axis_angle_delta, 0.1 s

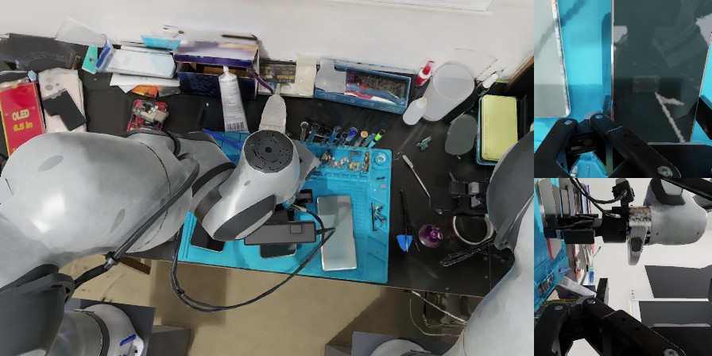R 310 -292 234, 1 100 0, 0 0 100, 88. L 300 -24 42, 0 -5 -100, -14 99 -5, 75. Camera 81 -28 961, 30 3 -95, 11 -99 0

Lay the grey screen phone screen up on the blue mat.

right position: 0.0 0.0 0.0; rotation: 0.40 -0.02 0.92 0.1
left position: 0.1 -0.2 -2.2; rotation: 1.00 -0.01 0.01 2.9; gripper: 5.3
